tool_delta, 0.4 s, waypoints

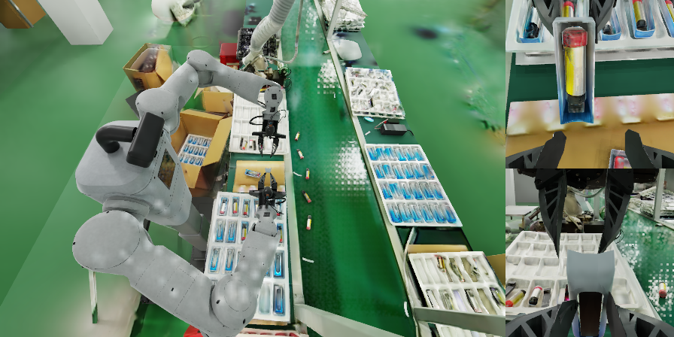R 60 758 429, 7 6 100, 100 -1 -7, 22. L 59 747 516, -8 74 -67, -99 -2 10, 39. Camera 917, -1 86 52, 100 1 0

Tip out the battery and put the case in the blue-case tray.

R464497557473488505489 L465477441492444520501
